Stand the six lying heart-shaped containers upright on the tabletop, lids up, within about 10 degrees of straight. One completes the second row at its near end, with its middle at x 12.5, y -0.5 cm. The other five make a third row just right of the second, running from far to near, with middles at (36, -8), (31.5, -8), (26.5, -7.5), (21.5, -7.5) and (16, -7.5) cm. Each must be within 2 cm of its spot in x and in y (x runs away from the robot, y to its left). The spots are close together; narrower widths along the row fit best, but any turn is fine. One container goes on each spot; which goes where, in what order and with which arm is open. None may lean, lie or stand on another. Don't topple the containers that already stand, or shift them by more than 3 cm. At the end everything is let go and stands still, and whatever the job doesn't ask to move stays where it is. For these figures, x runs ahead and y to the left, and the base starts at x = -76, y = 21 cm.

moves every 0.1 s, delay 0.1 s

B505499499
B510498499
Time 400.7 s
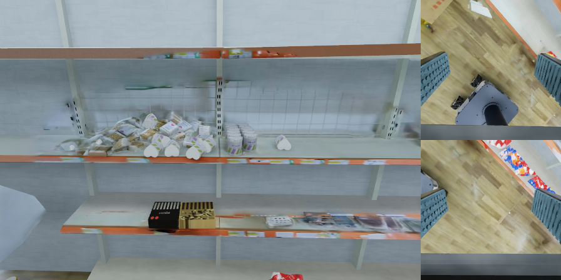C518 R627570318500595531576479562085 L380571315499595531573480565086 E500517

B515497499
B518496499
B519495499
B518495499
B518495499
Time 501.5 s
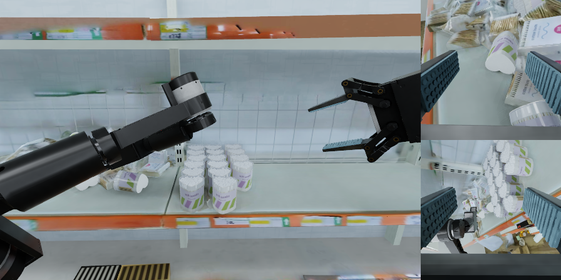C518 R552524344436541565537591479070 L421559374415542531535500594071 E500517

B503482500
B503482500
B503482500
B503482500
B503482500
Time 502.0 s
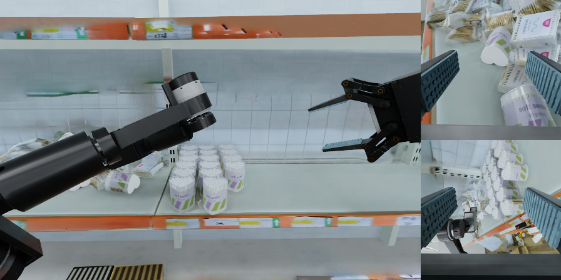C517 R549523343437541566537591479070 L418558374415542532535500594071 E500517

B503482500
B503482500
B503482500
B503482500
B503482500
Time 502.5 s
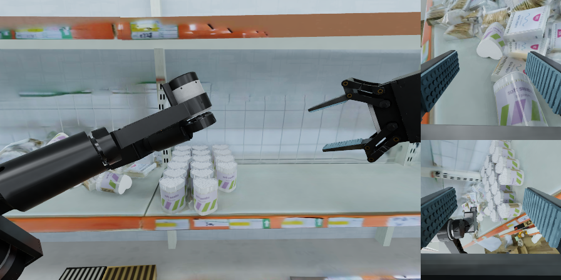C517 R551524344437541565537591479070 L421559375415542532535500594071 E500517

B503482500
B503482500
B503482501
B503482500
B503482500
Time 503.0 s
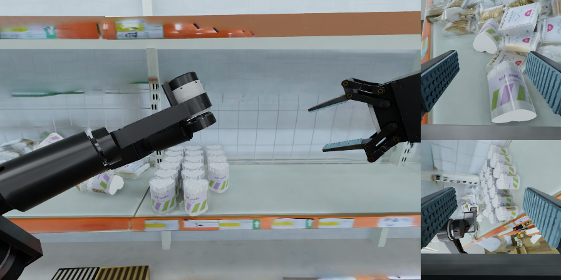C517 R553527344437541566537591479070 L423562376415542533536500593071 E500517

B503482500
B503482500
B503482500
B503482500
B502482500
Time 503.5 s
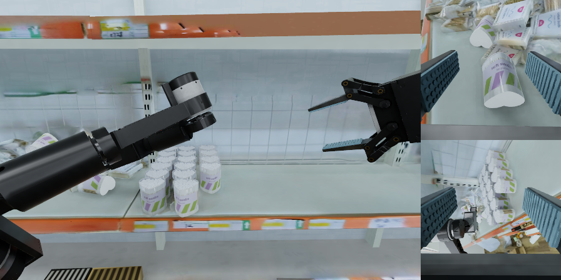C517 R553525343437541566537591479070 L423560375415542533536500593071 E500517

B502482500
B503482500
B503481500
B503481500
B503481500
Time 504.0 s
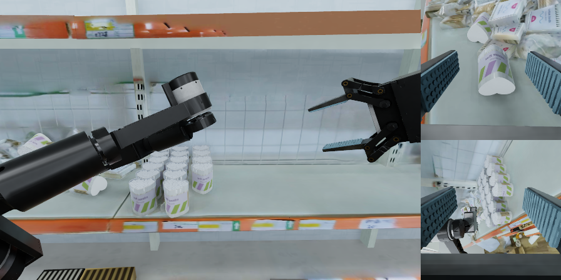C517 R551524347436541565537591479070 L420559377415542531535500594071 E500517

B502487500
B502492500
hold
hold
hold
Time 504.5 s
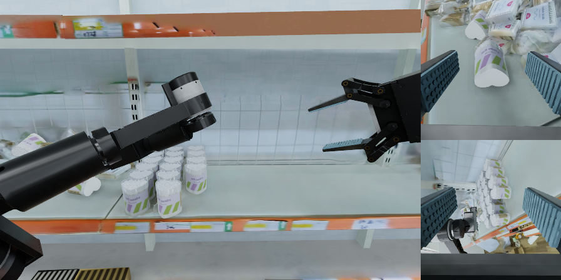C518 R549527344437541566537591479070 L419562375415542532535500594071 E500517

hold
L494511504498500496500
L479534510495499489500
L468551511494498483500
L473544505495498486500
L487520501497499494500
L497504500
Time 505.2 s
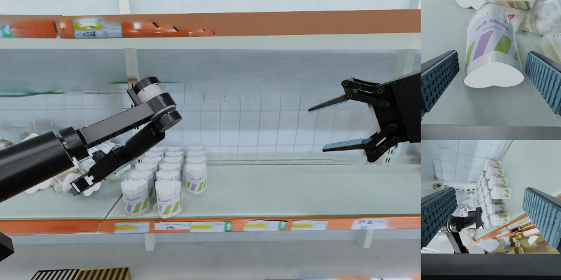C518 R549527344437541566537591479070 L408579379424559527533500594071 E500517

hold
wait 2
L500500500500500500495
L500500500500500500495
L500500500500500500495
L500500500500500500491
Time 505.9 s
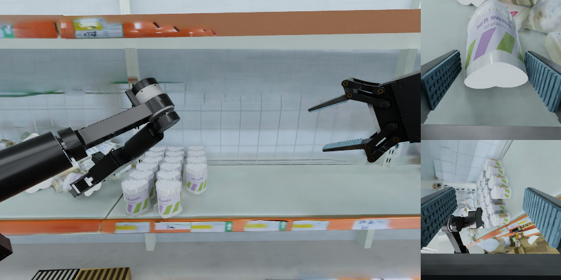C518 R549527344437541566537591479070 L408579379424560526533500594067 E500517

L500495500500500500491
L500490500500500500491
L500493500500500500491
L500498500500500500495
L500500500500500500495
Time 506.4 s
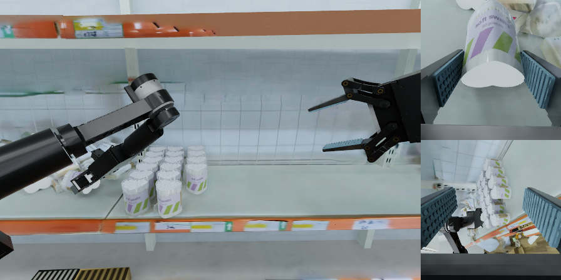C518 R549527344437541566537591479070 L408577379424560526533500594059 E500517

L500500500500500500495
L508491502503503502506
L529468507509511507500
L553445507516519513500
L568434502520523516500
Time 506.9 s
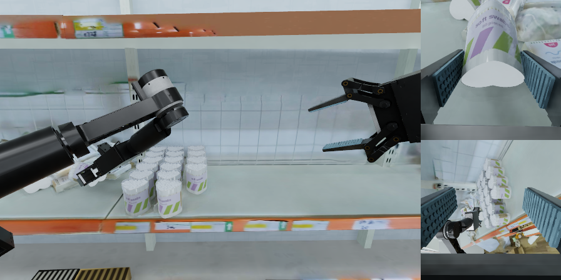C518 R549527344437541566537591479070 L417568380424552540543495590059 E500517

L566440495518522515500
L546460493512515510500
L519484497505506504500
L503497500
hold
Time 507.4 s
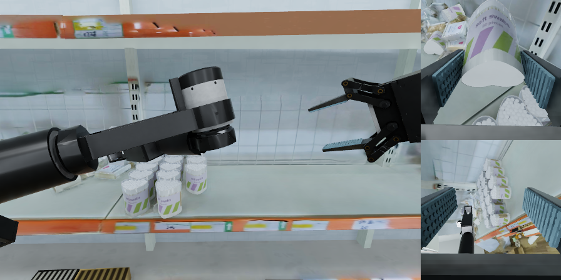C518 R549527344437541566537591479070 L440548379431527567567487573059 E500517

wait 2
L502498502500501501500
L509495509500506503500
L518491518499513507500
L527488524499518510500
L537484526499522514500
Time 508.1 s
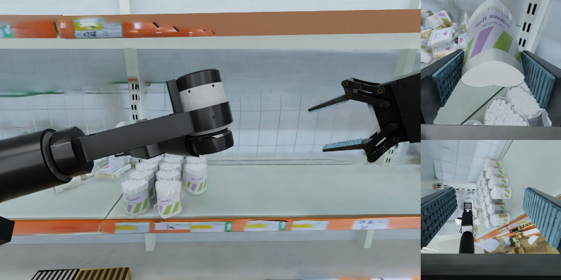C518 R549527344437541566537591479070 L445546385439523576577493564059 E500517

L547481525500526517500
L557479520501530520500
L565478512502531524500
L571480501504532525500
L577483488507533527500
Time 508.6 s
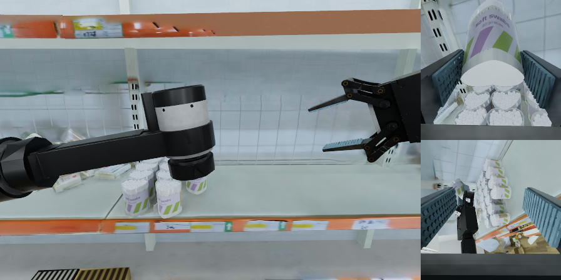C518 R549527344437541566537591479070 L475535394481506598595527517059 E500517

L577487475509532528500
L576492462511530528500
L570497452512529526500
L563502445513527524500
L553506443513524521500
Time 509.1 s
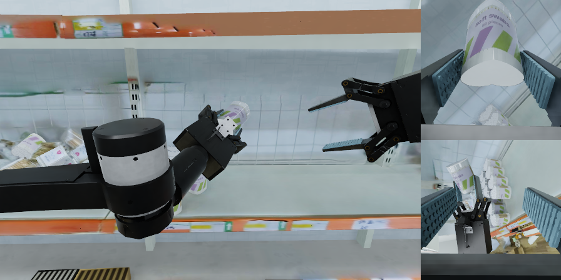C518 R549527344437541566537591479070 L515531376538493592565572478059 E500517

L543509445512521518500
L532509452511517515500
L522507463508512510500
L512505478504507505500
L504502492502502502500
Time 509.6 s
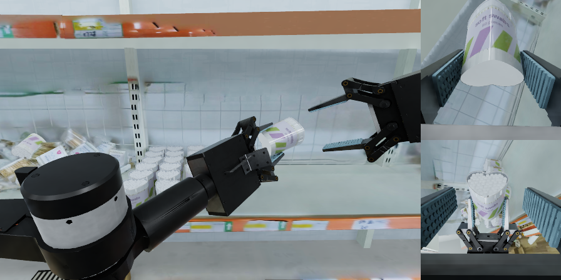C518 R549527344437541566537591479070 L534535352567492574535591478059 E500517

hold
hold
hold
hold
R491505511
R473516530
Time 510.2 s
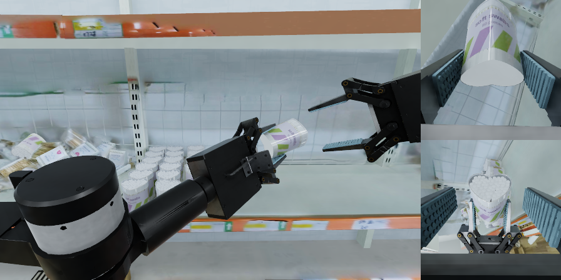C518 R549527345437541566537591479070 L534535351568492573534591479059 E500517

R468520533
R482513516
R496504504
hold
hold
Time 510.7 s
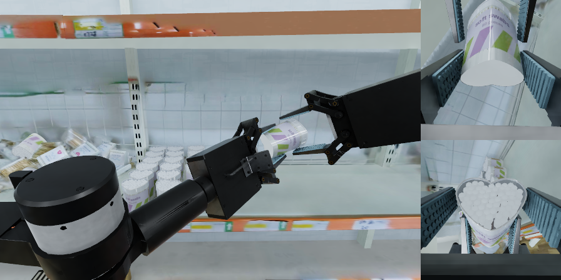C518 R540533354437541566537590479070 L534535351567492573534591479059 E500517

hold
R500500500500500500495
R500500500500500500495
R500500500500500500495
R500500500500500500491
R500500500500500500491
R500500500500500500491
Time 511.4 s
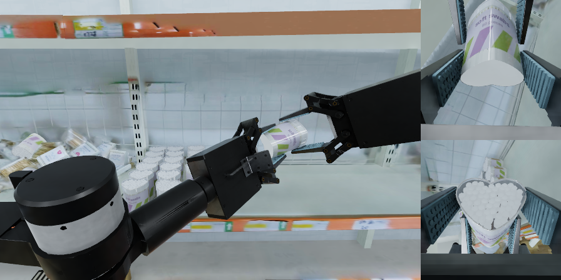C518 R540533354437541566537590479061 L534535351567492573535591479059 E500517

R500500500500500500491
R500499500500500500495
R500500500500500500495 L500500500500500500515
R500500500500500500495 L499500499500500500515
R500500500500500500506 L498500499500500500513
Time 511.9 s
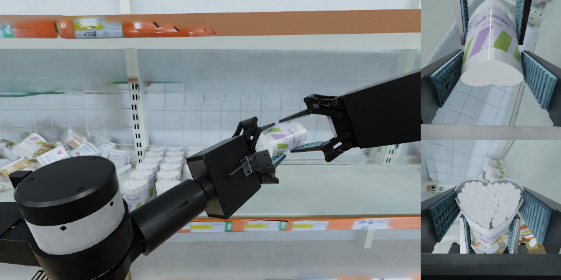C518 R540533354437541566537590479058 L534535351567492573535591479064 E500517

L498501500500500500505
hold
hold
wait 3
L494502504
L483508512
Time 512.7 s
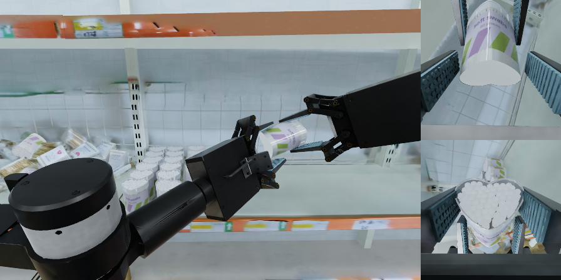C518 R540533354437541566537590479058 L533535351568492573534592479071 E500517

L480510514
L489506508
L497502502
hold
hold
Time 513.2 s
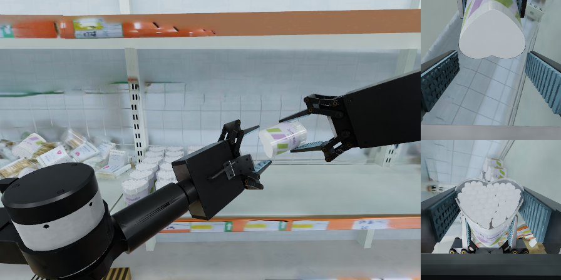C518 R540533354437541566537590479058 L528538354567491573534592479071 E500517

hold
L487495512499496498500
L450481543495486494500
L400468574491474488500
L354461586487465481500
L404477550492478488500
L390483538490476486500
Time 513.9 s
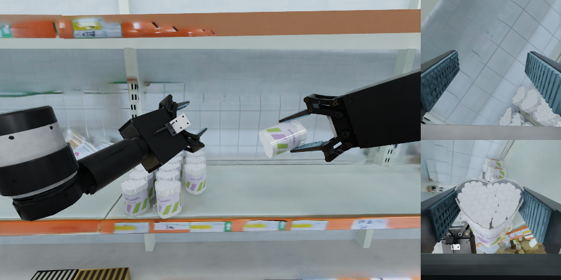C518 R540533354437541566537590479058 L486526382535493594557581485071 E500517

L340489537484466477500
L387490522490477484500
L402502505489481484500
L379512495485476478500
L387515487486478479500
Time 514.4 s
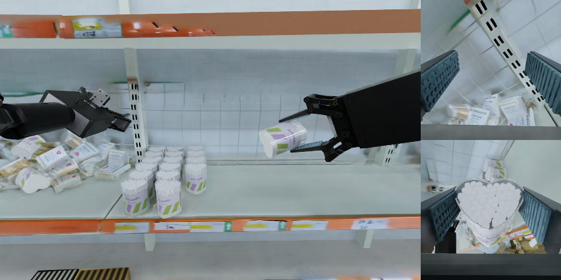C518 R540533354437541566537590479058 L424525393492512599583556500071 E500517

L437513487492488487500
L477505495497496495500
L496501499
hold
hold
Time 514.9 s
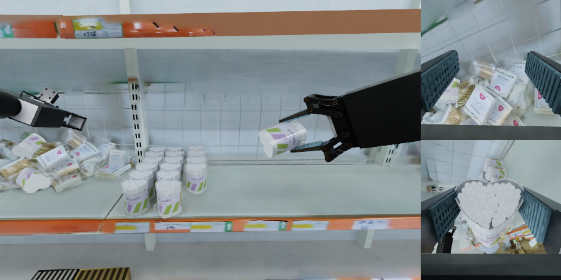C518 R540533354437541566537590479058 L401529389479525595590543509071 E500517

hold
R499501500500500499500
R496504503501499496500
R492508507502499492500
R488513509502499489500
R484516511502498486500
R480518513503497482500
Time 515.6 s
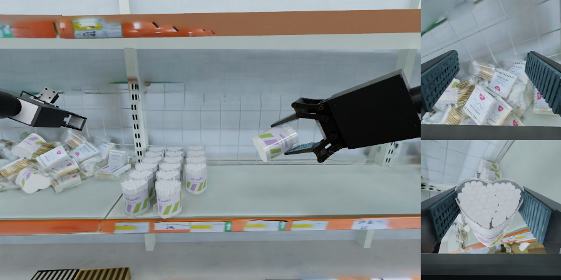C518 R537536357441547566548586482058 L401529389479525595590543509071 E500517

R477520514504497480500
R474522514505497479500
R472523514505496478500
R469523513506496477500
R467523511506496477500
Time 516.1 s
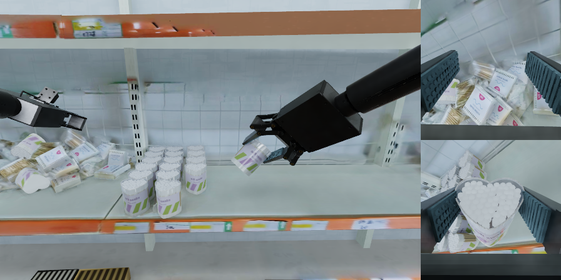C518 R525547365458560568577563492058 L401529389479525595590543509071 E500517

R465522508507496477500
R465521506507496477500
R465520503507495478500
R466519500507496480500
R467517498507496482500
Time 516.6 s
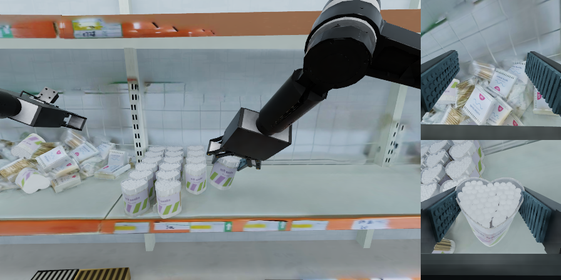C518 R507557369478564574596528504058 L401529389479525595590543509071 E500517

R470515496507496484500
R474513495506497487500
R479511494505498490500
R484508495503498492500
R490505497502499495500
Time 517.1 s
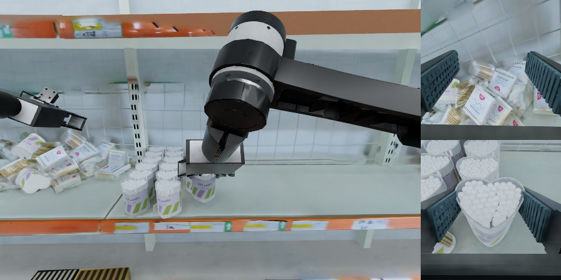C518 R494564367489559580599503511058 L401529389479525595590543509071 E500517

R496502499
hold
hold
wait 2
R497503504
R492509512
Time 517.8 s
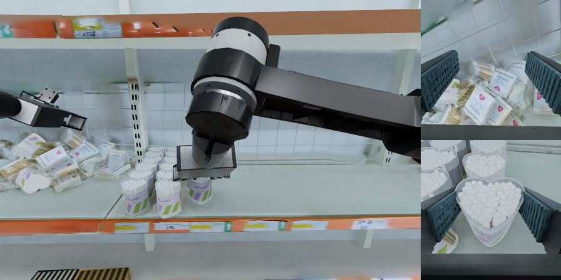C518 R493565367491559581599500512058 L401529389479525595590543509071 E500517

R491512514
R495507507
R499502501
hold
hold
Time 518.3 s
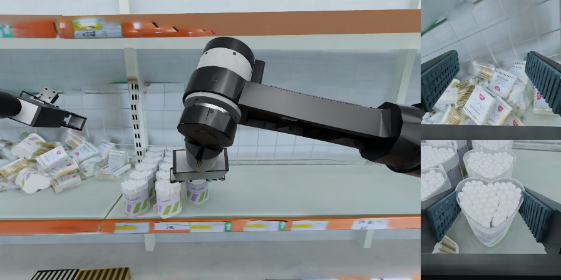C518 R490568371491559580599500511058 L401529389479525595590543509071 E500517

hold
R500500500500500500515
R501500501500500500515
R502500501500500500513
R502500500500500500505
R502495498
R501490496
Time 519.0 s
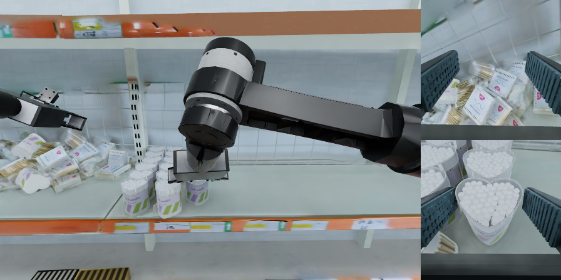C518 R490568371491559580599500511070 L401529389479525595590543509071 E500517

R501488496
R501489496
R501489495
R500488495
R500488495
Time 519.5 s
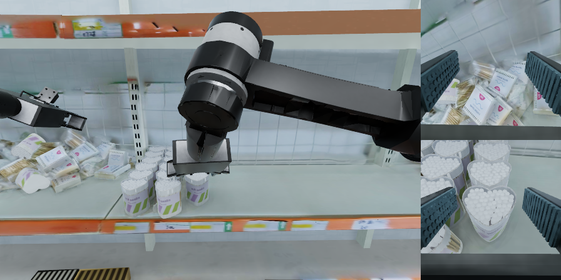C518 R491562369491559580599500512070 L401529389479525595590543509071 E500517

R501488496
R501494497
R501498499
hold
hold
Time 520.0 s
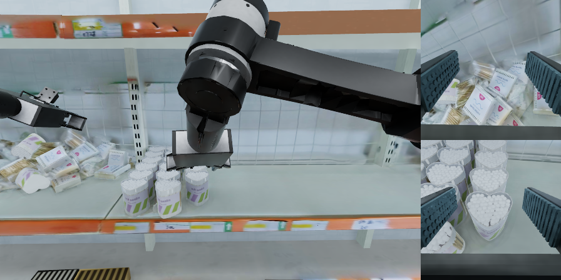C518 R491558367491559581599500511070 L401529389479525595590543509071 E500517

R509490494
R529467478
R543452464
R536460467
R516482484
R504496496
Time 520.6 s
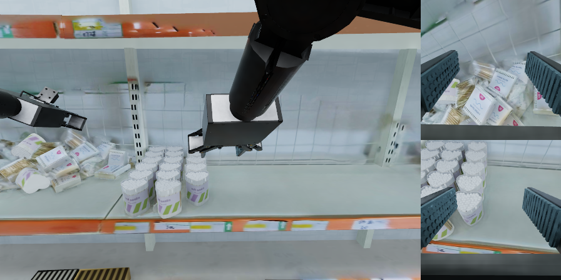C518 R505543355491558581599500511070 L401529389479525595590543509071 E500517

hold
hold
hold
hold
hold
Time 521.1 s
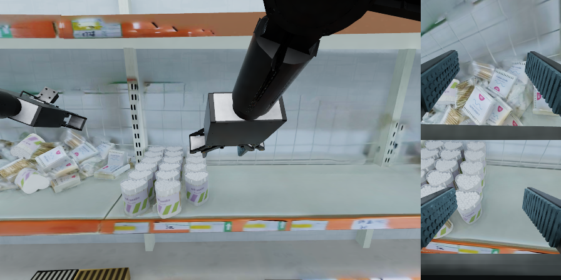C518 R505543354491559581599500511070 L401529389479525595590543509071 E500517

hold
hold
hold
hold
hold
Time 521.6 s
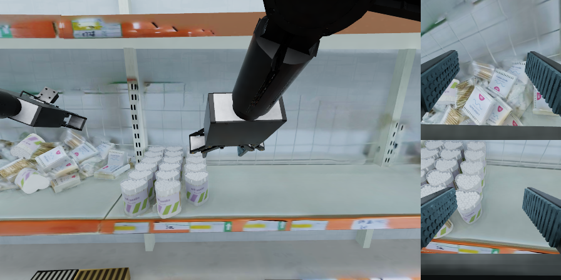C518 R505543354491559581599500511070 L401529389479525595590543509071 E500517

hold
hold
hold
hold
hold
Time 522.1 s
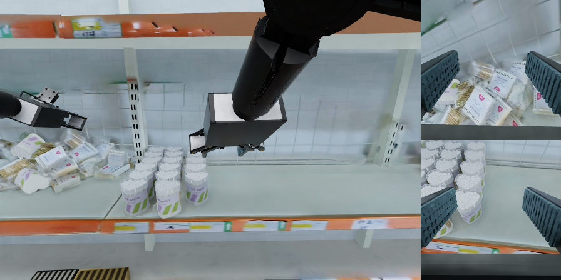C518 R505543354491559581599500511070 L401529389479525595590543509071 E500517

done
